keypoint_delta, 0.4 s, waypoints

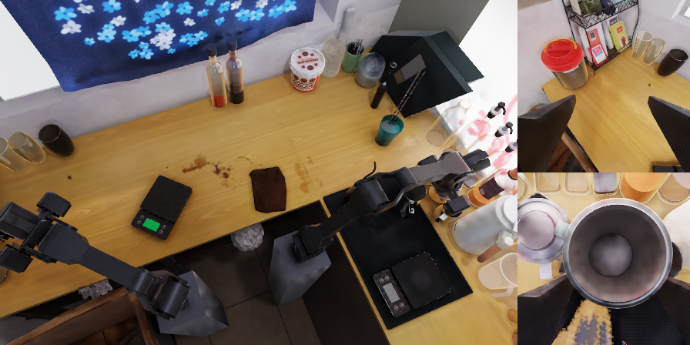R 579 1052 438, 31 94 12, 38 -1 -93, 86. L -573 852 255, -72 62 31, 40 1 91, 86. Camera 1143, 0 90 43, 100 0 0

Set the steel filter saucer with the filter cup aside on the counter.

R510502504501499499501499499 L500500500
